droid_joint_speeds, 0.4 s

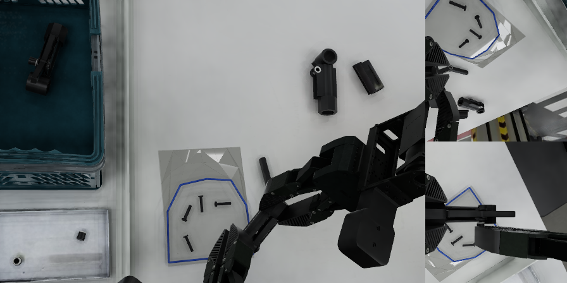R joints -41 -33 52 -80 28 -29 76, 406 -86 112, -12 36 -93, 53 81 24, 30. L joints -13 33 -78 -109 96 -42 32, 367 -23 111, 75 -37 -55, 35 -48 80, 10. Camera 295 193 846, 26 -25 -93, -6 -97 24

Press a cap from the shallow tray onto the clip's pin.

[0.00, 0.00, 0.00, 0.00, 0.00, 0.00, 0.01, 1.00, 0.00, -0.02, -0.01, 0.02, -0.01, -0.01, 0.00, 1.00]
